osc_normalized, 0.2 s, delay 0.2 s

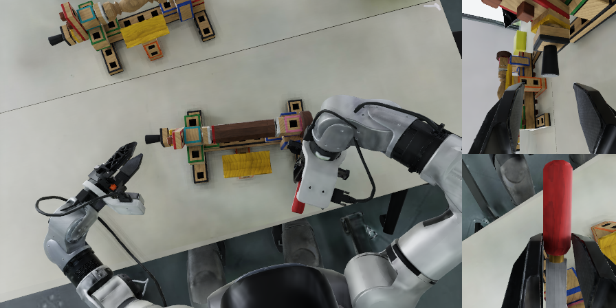R 183 -109 161, -35 22 -91, 48 87 3, 20. L 310 183 93, 63 -73 -26, -34 3 -94, 40. Camera 146 32 834, 16 -4 -99, -22 -98 0

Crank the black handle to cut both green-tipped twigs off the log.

[0.042, -0.152, -0.033, 0.001, -0.003, -0.219, 1.00, -0.005, -0.005, -0.002, 0.000, 0.000, 0.000, 0.00]
